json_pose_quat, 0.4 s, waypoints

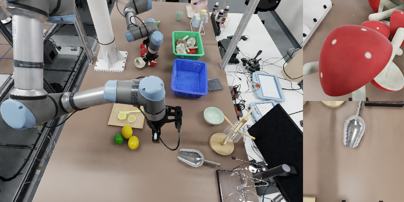R 434 -835 332, 10 -6 -99, -1 -100 5, 52. L 340 -112 113, -22 29 -93, 89 45 -7, 20. Camera 420 -1130 1011, -3 57 -82, 100 6 1
{"right": {"position": [0.434, -0.835, 0.332], "rotation": [0.028, 0.998, -0.006, 0.048], "gripper": 0.052}, "left": {"position": [0.340, -0.112, 0.113], "rotation": [0.174, -0.521, -0.833, -0.067], "gripper": 0.020}}

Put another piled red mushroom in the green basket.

{"right": {"rotation": [0.027, 0.998, -0.006, 0.048]}, "left": {"position": [0.495, -0.090, 0.150], "rotation": [0.029, -0.543, -0.838, 0.057], "gripper": 0.000}}
